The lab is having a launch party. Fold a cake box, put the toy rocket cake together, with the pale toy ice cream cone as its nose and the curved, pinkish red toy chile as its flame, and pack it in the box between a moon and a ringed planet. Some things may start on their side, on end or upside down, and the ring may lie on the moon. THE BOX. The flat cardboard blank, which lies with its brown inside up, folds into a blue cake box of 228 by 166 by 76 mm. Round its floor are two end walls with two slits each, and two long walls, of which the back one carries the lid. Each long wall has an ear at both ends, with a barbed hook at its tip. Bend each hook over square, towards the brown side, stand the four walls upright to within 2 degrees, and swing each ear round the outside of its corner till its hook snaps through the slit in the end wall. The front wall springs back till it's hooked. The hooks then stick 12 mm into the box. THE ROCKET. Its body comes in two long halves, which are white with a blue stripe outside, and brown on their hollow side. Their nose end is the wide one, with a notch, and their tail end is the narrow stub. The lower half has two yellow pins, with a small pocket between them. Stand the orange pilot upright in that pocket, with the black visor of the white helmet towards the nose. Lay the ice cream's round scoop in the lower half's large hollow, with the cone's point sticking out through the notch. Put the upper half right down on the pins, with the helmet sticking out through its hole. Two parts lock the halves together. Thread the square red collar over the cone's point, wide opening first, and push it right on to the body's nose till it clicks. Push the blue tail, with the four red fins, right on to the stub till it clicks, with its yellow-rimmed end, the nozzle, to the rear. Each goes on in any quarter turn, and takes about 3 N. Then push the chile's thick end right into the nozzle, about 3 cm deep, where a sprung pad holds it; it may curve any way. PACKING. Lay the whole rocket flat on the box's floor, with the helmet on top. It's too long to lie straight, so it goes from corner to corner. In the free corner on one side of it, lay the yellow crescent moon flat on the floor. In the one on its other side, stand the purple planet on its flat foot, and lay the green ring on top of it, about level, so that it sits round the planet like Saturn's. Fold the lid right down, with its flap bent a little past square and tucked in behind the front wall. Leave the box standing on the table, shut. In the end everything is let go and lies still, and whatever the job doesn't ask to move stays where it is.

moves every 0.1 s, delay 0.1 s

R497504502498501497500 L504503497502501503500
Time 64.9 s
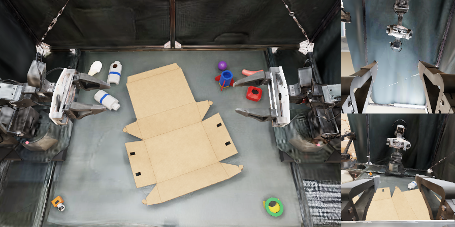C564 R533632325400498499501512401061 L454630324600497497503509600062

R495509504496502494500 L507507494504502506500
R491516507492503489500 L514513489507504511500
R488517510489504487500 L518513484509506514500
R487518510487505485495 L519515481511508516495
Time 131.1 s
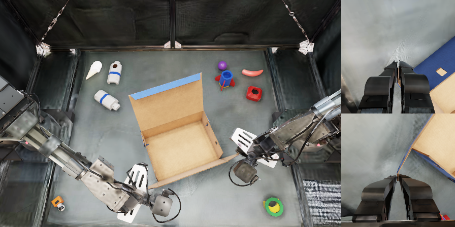C564 R550697309480597511581522446002 L468697278508597521529478593001

R497499501502487497498 L501499501499514504499
R496498501502483496498 L500499501498517505499
R495498501502482495498 L501498502498518506500
R495498502503482494498 L500498502498519506500
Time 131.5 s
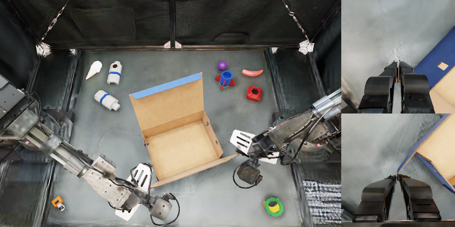C564 R550697309483598510591520462002 L469697279506598519546480587001

R495498501503481495498 L500498502498519506500
R495498501503481495498 L501498502498519506500
R494498501502481495498 L501498502499519506500
R494498501502482494498 L502497501498519506500
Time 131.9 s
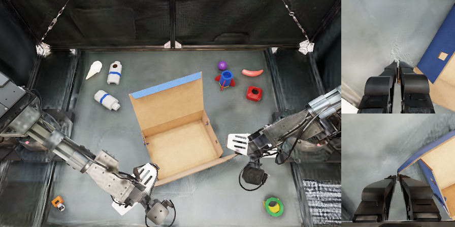C564 R549697310488599511598514487002 L469696280503599516567486573001

R494498500502482494498 L502498501498519506500
R495498500503482494498 L503497500498519506500
R494498500503481495498 L504497499498519506500
R494498499503481494498 L504498498498519506500
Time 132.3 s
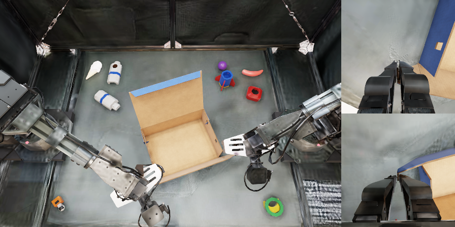C564 R548697310493599512599506512002 L469696282498599514584494554001

R494497500502481494498 L504499497498519506500
R495498500502481494498 L504499497498519506500
R495498499503481494498 L505498498498519506500
R494498499503481495498 L504499498498520507500
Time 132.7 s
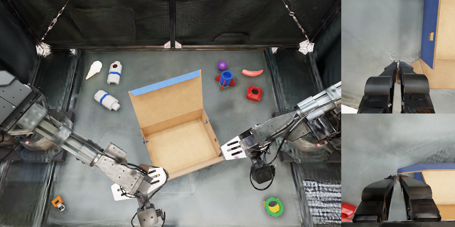C564 R546696310498599514593497536002 L470696283493599513594502533001

R494498499503481495498 L505498497498520506500
R494498498503480494498 L505498497498520506500
R494498497503480494498 L505498497497520506500
R494498497503480494498 L506499497498520506500
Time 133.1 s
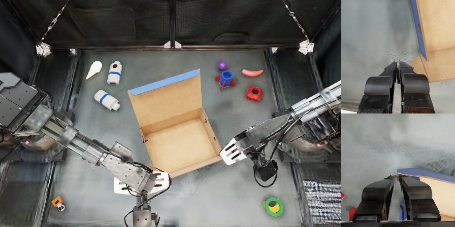C564 R545696311502598517582489556002 L470696284487598514599512508001

R495498497503479494498 L506498497498520506500
R495498497503479494498 L506498497498520506500
R496498496503479494498 L506497497497519507500
R495498495503479494498 L505498496497520507500
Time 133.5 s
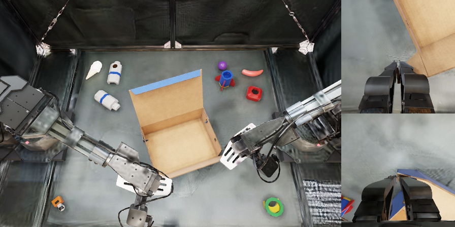C564 R544696311505597522565480574002 L471695284482597515597520484001

R496498495504479494498 L505499496498520507500
R496498495503482495498 L504499496498516505500
R497499494502484496498 L504499495498513504500
R498500494501490498498 L503498495498508502499
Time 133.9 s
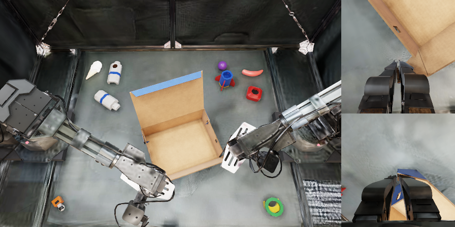C564 R543696311507596527547473584002 L473695285478596517589527464001

R500500494500494499498 L501498495499504501499
R500500494500495499498 L501499494
R500500494500496499498 L501499494
R500500493500496499498 L501499495
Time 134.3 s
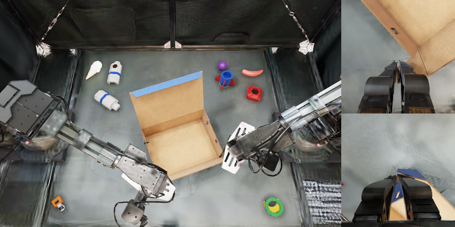C564 R542695311507596528543472586002 L473695285477596518587529461001

R501500494499497500498 L501500494
R500500494499497500498 L501499495
R501500494499497500498 L500499496
R501500494499497500498 L500499497
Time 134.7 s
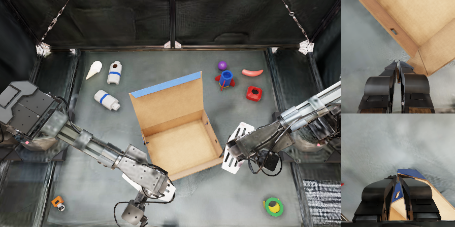C564 R542695311507596528543472586002 L473695285476596518587529460001

R501500494499497500498 L500499497
R501500494499497500498 L500500497
R501500494500497500498 L500500497
R501500495500497500498
R501500495500497500498
R501500497
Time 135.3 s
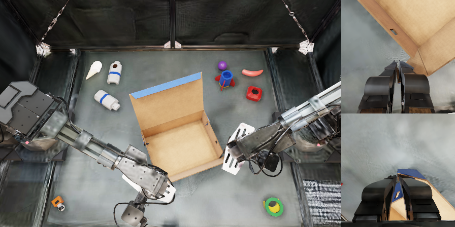C564 R542695310507596528542472586002 L473695284477596517587528459001

R501500497
R501500497
R501500497500498499514 L500500501500500500514
R501500497500498499507 L499501502500500500508
hold
L499500503
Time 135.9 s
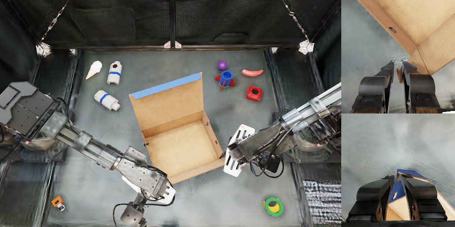C564 R543696309506596528539472588009 L473695283478596517586528458009

R499499502 L499499503
R498500502 L499500504
R498499502 L499500503
R499500502500501500508 L500499502500499500508
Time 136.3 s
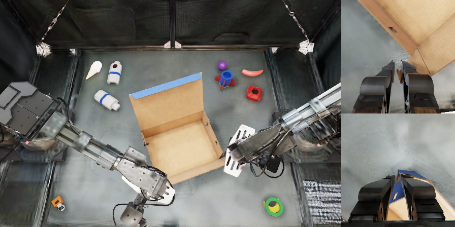C564 R543696309507596528539472588008 L473695283477596517586528458008

R499499501500501501508 L501498501500499500508
R498499501 L501498501500499500505
L502498501
L502498501
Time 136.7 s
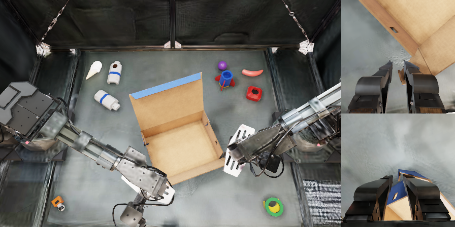C564 R543696309507596528540472587015 L473695283477596517586529458015

hold
L501499500
R500498499 L502497500
R500491498 L503491499
R499484496 L505484497
R499476493 L506477495
R500472490 L506472494
R499477491499500501500 L505475494499499498500
